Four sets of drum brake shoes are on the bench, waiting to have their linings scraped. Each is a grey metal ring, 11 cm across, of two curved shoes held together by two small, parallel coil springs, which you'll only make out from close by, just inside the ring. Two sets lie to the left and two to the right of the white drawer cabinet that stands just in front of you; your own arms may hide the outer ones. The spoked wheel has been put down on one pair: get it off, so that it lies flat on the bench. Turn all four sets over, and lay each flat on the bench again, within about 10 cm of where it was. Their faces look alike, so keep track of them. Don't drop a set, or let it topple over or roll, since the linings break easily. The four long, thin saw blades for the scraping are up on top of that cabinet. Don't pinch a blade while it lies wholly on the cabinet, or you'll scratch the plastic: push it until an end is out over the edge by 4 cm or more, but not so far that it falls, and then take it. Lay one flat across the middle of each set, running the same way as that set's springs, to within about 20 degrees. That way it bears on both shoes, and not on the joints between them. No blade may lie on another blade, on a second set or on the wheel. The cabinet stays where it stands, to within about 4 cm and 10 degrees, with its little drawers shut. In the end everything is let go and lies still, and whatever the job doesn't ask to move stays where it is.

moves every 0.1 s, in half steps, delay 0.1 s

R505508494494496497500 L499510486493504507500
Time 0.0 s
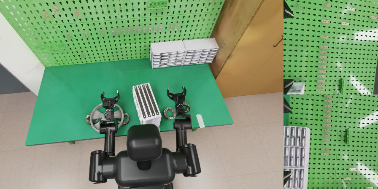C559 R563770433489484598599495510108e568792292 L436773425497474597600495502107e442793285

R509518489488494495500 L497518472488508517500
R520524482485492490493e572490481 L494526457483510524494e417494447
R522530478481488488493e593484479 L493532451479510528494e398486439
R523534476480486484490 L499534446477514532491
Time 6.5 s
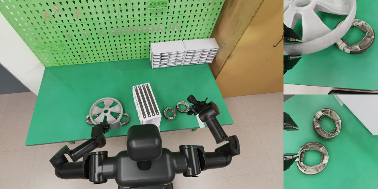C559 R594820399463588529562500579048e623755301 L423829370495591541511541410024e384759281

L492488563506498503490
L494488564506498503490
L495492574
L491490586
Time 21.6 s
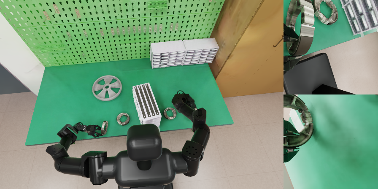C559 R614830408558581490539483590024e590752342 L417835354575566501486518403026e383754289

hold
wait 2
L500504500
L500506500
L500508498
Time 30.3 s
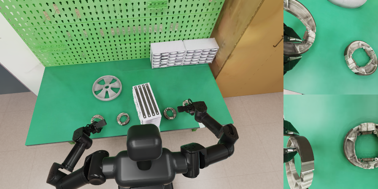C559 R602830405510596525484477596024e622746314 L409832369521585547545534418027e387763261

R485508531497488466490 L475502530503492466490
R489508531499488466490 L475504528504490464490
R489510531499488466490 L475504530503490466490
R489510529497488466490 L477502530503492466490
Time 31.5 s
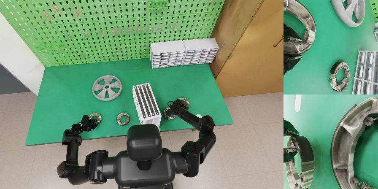C559 R597837418557577529456499590024e600757332 L401839379559560553565503424027e396774274

R504516500501500494490 L502510504
R504516500501500494490 L501510506503500494490
R500512500498498496490 L499506506
R502506500 L500502504
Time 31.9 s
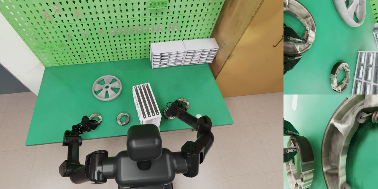C559 R598840418559575529455500589024e598759332 L401841379561558554566501425027e397776276

L501496506
L502496504
L502496504
L502496504
L502496504
hold
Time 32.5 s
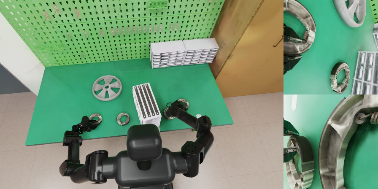C559 R598841418560575529455501589024e597759333 L401841380561558554566501425026e398776277

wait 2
R500504500 L500504500
R500508500 L500508500
R500510498 L498510498
R500510496 L498508500
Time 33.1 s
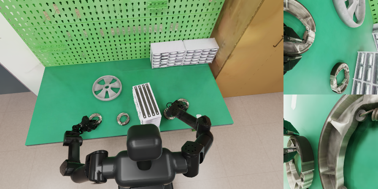C559 R598841418560575530455500589024e597759333 L401842380561557554566501425026e398776277

R500506496500500500522 L500506500498500500520
R501506494500500500522 L500504498498500500520
R501506494498500500519 L498504496498500500518
R500506496498500500506 L500504496498500500506
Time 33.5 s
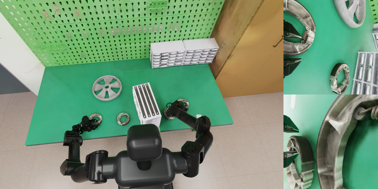C559 R598842418560574530455500589044e596760333 L401842381561557554566501425044e398776278

R500504496 L498504496
R498504496 L498504498
R498502496 L500504498
hold
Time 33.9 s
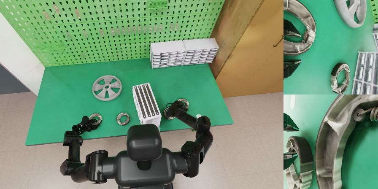C559 R598842418560574530455501589045e597760333 L401842380561557554566500425045e398776278

R492476495 L495484493
R487454493500496500500 L487466487
R477444492502484500500 L491452485
R471448485502476500500 L506450482502502502500
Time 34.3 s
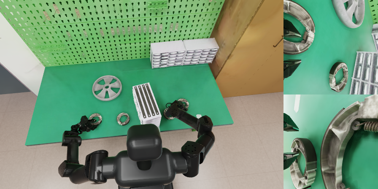C559 R595837416559575531452501588045e600758331 L400838379562558554566500425045e397775275

R472470479500470500500 L537468490502504502500
R474488479500468500500 L561488496500506500500
R485496484500478500500 L555498497
R485500484500480500500 L554500499500504500500
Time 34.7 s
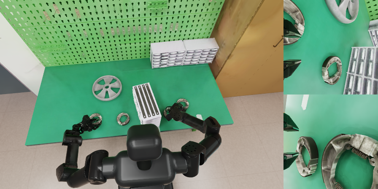C559 R589832413551575542436501577045e608753327 L408832378563558553564501423045e395774269

R480498484502474498500 L564500500500504500500
R484500482500478498500 L560500500
R484500482498476500500 L560500500500504500500
R480496484500472500500 L568500501500506500500
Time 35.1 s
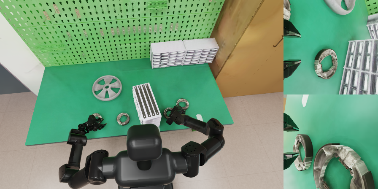C559 R584832409542575551422501563045e613751324 L420832378564558551562501422045e398776268

R487496485500478500500 L560498500500506500500
R485498484500478500500 L558498500500504500500
R482496482500474498500 L566496503500504500500
R484498482500478498500 L560498500
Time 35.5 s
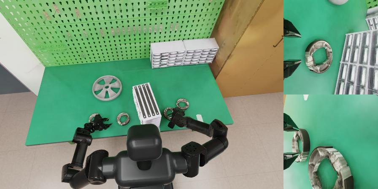C559 R580831406532575558412501548045e617748321 L433832378565558549560500420045e400778268

R484498484500476500500 L560496504500506500500
R482498484500474500500 L566498505500506500500
R487496487500478498500 L560496504
R487496489500480500500 L550496503502504498500
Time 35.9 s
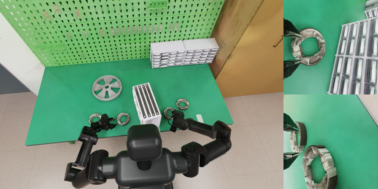C559 R577831403523575562406501534045e620746318 L444832378567558547557500418045e402780268

R487496491500482500500 L542496502
R491496491502484498500 L538498502500504500500
R491496493502486500500 L530498503
R495498493500490500500 L524496504
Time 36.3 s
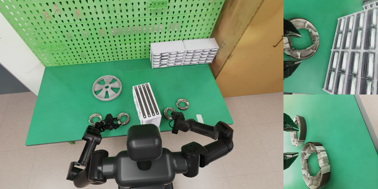C559 R573831401515574565402501522045e621744316 L452832378568558545555500417045e404781269

R496496496500492500500 L520496502
R496496498500492500500 L516498502
R498496498500494498500 L516498502
R496496498502494498500 L516498502500502500500
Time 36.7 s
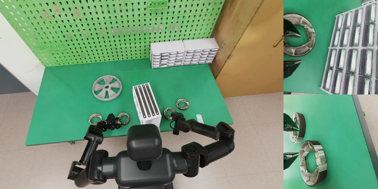C559 R572831399511575565401501516045e622743315 L455831379568558545555500417045e406782270

R494496497502492500500 L516498504
R498498496500494500500 L512498503
L506500503
hold
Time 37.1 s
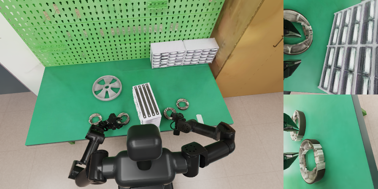C559 R571831398509575566401501512045e623743315 L458831379569558544554500416045e406783271

R500498502
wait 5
R497514512 L504516496500502500500
R494530523 L509532495500506500500
R494542523 L512540497
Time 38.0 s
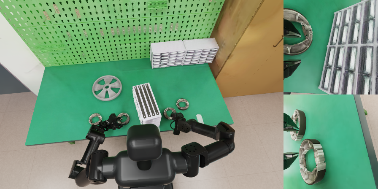C559 R571832400509574566401501512045e622744316 L459833379569557544553501415045e407783271

R496544518 L516538506
R501542514 L515534508
R501540512 L515532508
R501524506500500500460 L508518505500500500460
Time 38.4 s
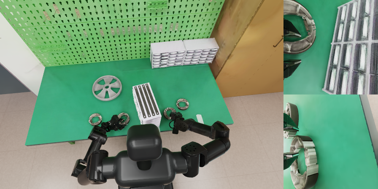C559 R571840404509574566401501512045e618748319 L461841380570558543552500415045e410785273

R500510500500500500460 L504506502500500500460
R500504500500500500467 L498500502500500500466
R500504498498500500475 L500500500500500500476
R500504498498500500475 L500500500500500500476
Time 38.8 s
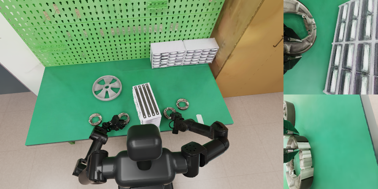C559 R571841405508574567401501511025e617749319 L462842380570558543552500415024e411785274

R500504498500502500475 L500500500500500500476
R500480498495508508490 L500478498492496497490
R498458496490514515490 L498456498484492494490
R508450499492518523490 L498448500481488492490
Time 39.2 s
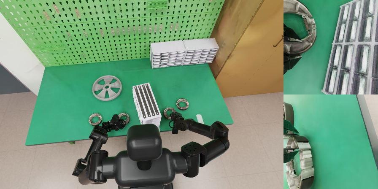C559 R571840403508577563401498515025e618748319 L462840380569559542554496416024e411785275

R516452500493522527490 L498452502479486490490
R527468493491524527490 L498462502477486488490
R525480488491522527490 L496468504477486488490
R528484485489522527490 L494472503477486488490
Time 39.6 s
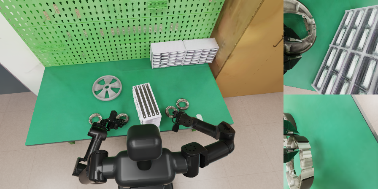C559 R574834401502583556407481531025e623743315 L461834378569561538561477425024e411785276

R530484485489524527490 L496472504477486488490
R529484487489524527490 L496472504475486489490
R527484487489522527490 L496472504475486487490
R529484487489522527490 L495472506477486488490
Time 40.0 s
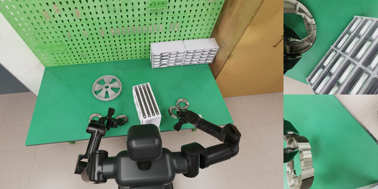C559 R579832397493587548419467549025e627739310 L460830377571563532566458438024e413786280

R533484487489524525490 L494474503477486488490
R534486485489524525490 L493476505475484489490
R532486485489524527490 L493476505475484489490
R533488487489524527490 L495476506477486488490
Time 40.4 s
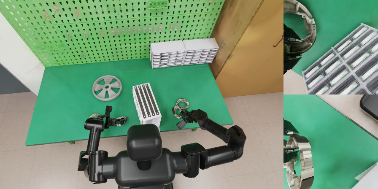C559 R584830393482589542437457565025e630734306 L459826377572564528568442456024e415786286

R533488487489524525490 L494478503475486487490
R533490487489524525490 L494480503475484487490
R531492487489524525490 L482482502473482489490
R534492485489524525490 L480482500469482489490e445458527
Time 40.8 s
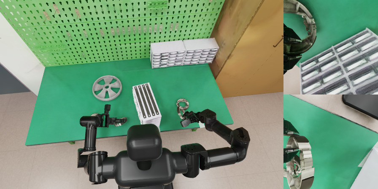C559 R589829389471588537459453578025e631731302 L460823376575562524566430472024e413783292

R532492485489522527490 L482482500467482489490e457462528
R533494487489524527490 L482486502467480489490e471472525
R533496487489524525490 L484488502469482487490
R532496485487522525490 L486492501471484489490
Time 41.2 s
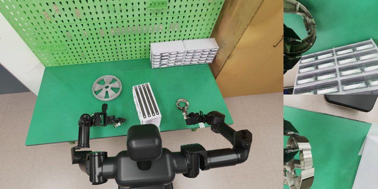C559 R595828386459584536482454587025e632729300 L457820376577560520562422496024e406777296

R532498483487524527490 L492490499473484489490
R534500481487524527490 L492494497473486489490e460470498
R534500479487524525490 L492496495473486489490e454464497
R532500481487522525490 L491498493473488493490
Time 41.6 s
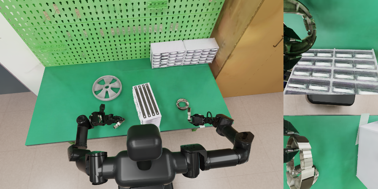C559 R600827382448578536507462592025e633730298 L456817376581556517553418519024e402774298

R530500479487522527490 L495498491471488491490
R528504481487524527490 L494500495473486489490
R524510482487520525490 L494508495477488492490
R513510487490512515490 L496508496484492494490
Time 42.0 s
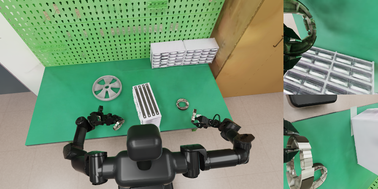C559 R606827378440570539529474592025e632731297 L455817375583554514545420540024e398771297

R505514494495506506490 L498510498492496497490
R500512500497504506490 L498510500496498498490e496494504
R498514502499504506490 L500510500496498498490e497494506
R500514502499504506490 L498510502496498500490
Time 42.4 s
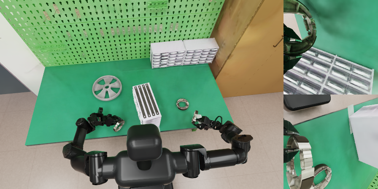C559 R607830377437568539535479591025e632735298 L454819374584553514542422547024e398770297

R500514502497504506490 L500510502496498498490
R500514502497504506490 L502508502496498496490
R498508502 L504504502
R498504500 L502498502
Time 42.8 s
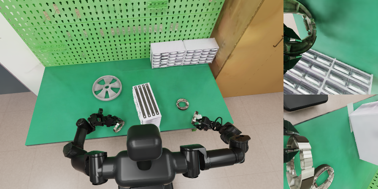C559 R607833377436566540538482591025e631738299 L454822374584553513541423550024e398770298

L502494502
L502496502
R498498504 L502496502
R498498504 L500496502
R500498502 L500496502
R500496502
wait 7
R502504500 L500502500
R502506500 L500506500
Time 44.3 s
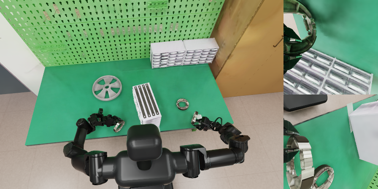C559 R607833377436566540538482591025e630738299 L454822375584552513540423549024e399770299

R500510500 L500510500
R496510500 L500508500
R496510500 L500508500
R498510498 L502508500
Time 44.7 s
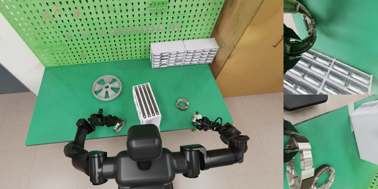C559 R607834377436566540538482591025e630740299 L454823375584552513540423549024e399771299

R498510498 L500512500
R498512498 L500514498
R500500500 L500500500500500500490
R500500500 L500500500
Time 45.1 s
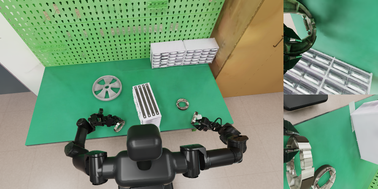C559 R607835378436565540538482591025e629741300 L455823375585551514539422549024e400771300

hold
hold
hold
R498504500
R496508500
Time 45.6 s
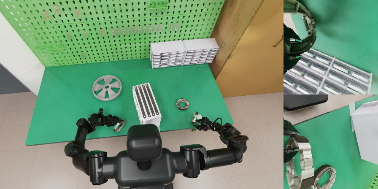C559 R607835378436566540538482591025e629741300 L455823375585551514539422549024e400771300

R496508498
R498510496
R499512494
R497516494
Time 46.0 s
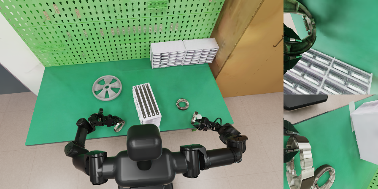C559 R607836378436565541538481590025e629742300 L455823375585551514539422549024e400771300

R500500500500500500490
R500500500
hold
hold
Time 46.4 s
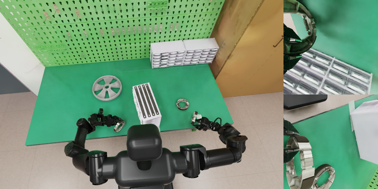C559 R607836379436565541538481590025e629742300 L455823375585551514539422549024e400771300

hold
R500502498500500500521 L500500500500500500522
R500502498500500500521 L500500500500500500522
R500502498500500500519 L500500500500500500520
R500502498500500500506 L500500500500500500507
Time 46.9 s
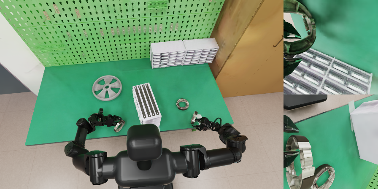C559 R607836379435564541538481590042e629742300 L455823375585551514539422549041e400771300

hold
hold
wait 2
R521492490500502496500 L479494506502498502500
R542482478501504492500 L457486512504494502500
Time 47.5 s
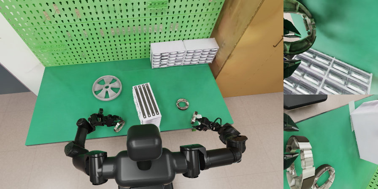C559 R607836378436565541539481590045e629741300 L454823375585551514539422549045e399771300

R551462475500510482500 L448472517507486509500
R540448478498512476500 L452464517509482513500
R520430486499514472500 L476458502513480515500
R504422498501516470500 L492456497513476515500
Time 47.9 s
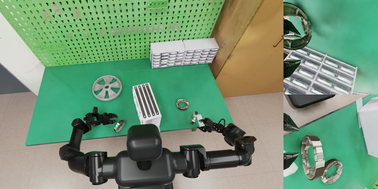C559 R616829374450573546543475587045e634727294 L445817380579556526539422549045e394768293

R492418503501514470500 L503456488512476517500
R491420505501514470500 L503460488514476518500
R484436515501514470500 L514466481514478518500
R480452522501514468500 L520476478512476517500e493492429
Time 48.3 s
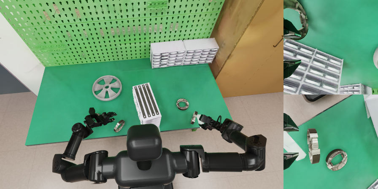C559 R618815374475583550546465581045e635708287 L444808380564561546539422549045e388766276

R466472535503514470500 L531486471513476515500e507504430
R463482545503514470500 L538496466513478515500
R455492546501514472500 L542500464511476515500
R453492549503514472500 L544498466513476515500
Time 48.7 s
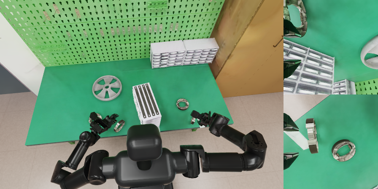C559 R615811380503586551546453575045e634710290 L449806376545564563540423549045e391768262

R451492551503514472500 L548498465513476513500
R451492551503514472500 L548500465511476513500
R451494551503514472500 L548502467511478513500
R453496549503514472500 L547502469513478511500
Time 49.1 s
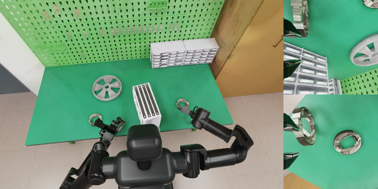C559 R609810389529582550542442570045e630731304 L455806371523561576541423549045e403777252

R462506538501516472500 L539514472511476511500
R483496545502518464500e422466637 L532526477509476513500
R494502538502520456500e413486624 L522542484511476513500
R501508528503520454500e409506603 L513548489509476513500
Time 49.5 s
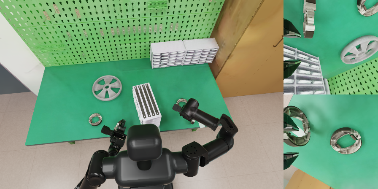C559 R603814393546576546540436566045e619737323 L460808368501554584541423549045e419784246

R504506519501516466500e432504572 L509538491503486508500
R503512512501512472500e442504552 L508528497503490506500
R505514507500510480500 L500526498505488509500
R504516500500508484500 L504528496505488507500
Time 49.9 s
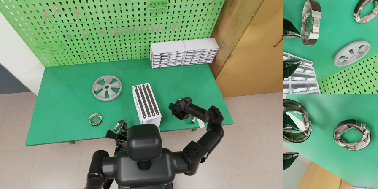C559 R603816396566563541531428562045e607738337 L461815367487549586541424550045e431787243

R502512500499506488500 L500522498503490506500e511508511
R500512498499504492500e476488522 L502518498502494504500e496506518
R500512498499506492500e473482523 L504510502504496504500
R504504502499504488500 L502512500506494505500
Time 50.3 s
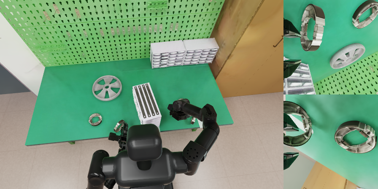C559 R603819396572558537529426560045e601739341 L461819367479546586540424551045e435788245

R502506504501504488500 L502514500506492505500
R502510500501504492500 L500514500502494504500e498508520
R500508498e482490514 L502506500e486506521
R500504496e491484511 L504500502
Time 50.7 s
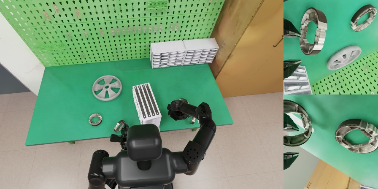C559 R603820396577553535526424559045e597739344 L461821367474544586540424551045e437789246

R500494504
hold
hold
hold
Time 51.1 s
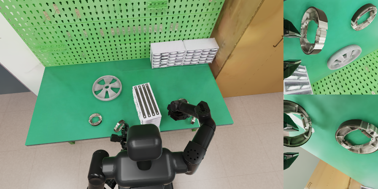C559 R603820396577553536525423559045e596737345 L461821367474544586540424551045e436790248

hold
R515504495 L491502511
R531508493 L482506522
R543510492 L477506528
R539510494e508480501 L477506528e475504532
R535510495e504476504 L479506526e472504533
